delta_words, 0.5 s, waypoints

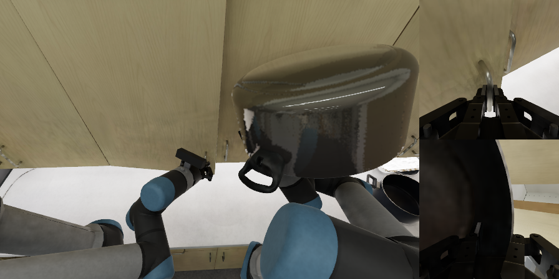R 106 349 388, -58 -64 51, -49 77 40, 17. L -7 635 441, 41 56 71, 87 0 -50, 8. Camera 1074, 1 75 67, 100 -2 0

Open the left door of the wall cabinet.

R right 0 close 17 L left 5 near 18 tipnear 1 cw 8 tipleft 1 open 13
